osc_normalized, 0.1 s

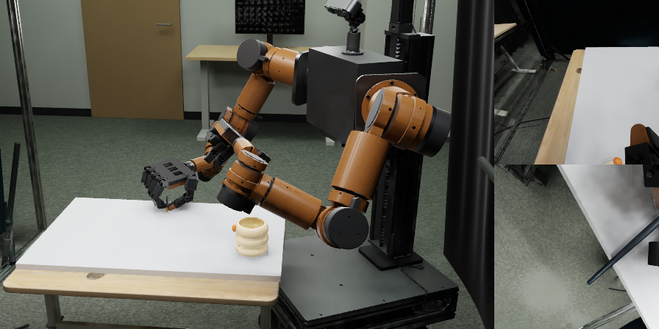R 526 -242 2, 14 1 -99, -97 19 -13, 8, tips -100 -85 137, -85 -94 128, -53 -101 132, -37 -91 42, -19 -109 35. L 418 111 254, 49 -15 -86, 30 -90 33, 91, tips -94 65 156, -132 160 151, -108 180 149, -37 91 42, -19 109 35. Camera 906 1673 879, -32 -88 -34, -94 35 0

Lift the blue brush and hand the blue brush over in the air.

[-0.005, -0.007, -0.002, 0.000, 0.000, 0.000, 0.91, 0.000, 0.000, 0.000, 0.000, 0.000, 0.000, 0.000, 0.000, 0.000, 0.000, 0.000, 0.000, 0.000, 0.000, 0.000, 0.000, 0.000, 0.000, 0.000, 0.000, 0.000, -0.20, 0.000, 0.000, 0.000, 0.000, 0.000, 0.000, 0.000, 0.000, 0.000, 0.000, 0.000, 0.000, 0.000, 0.000, 0.000]
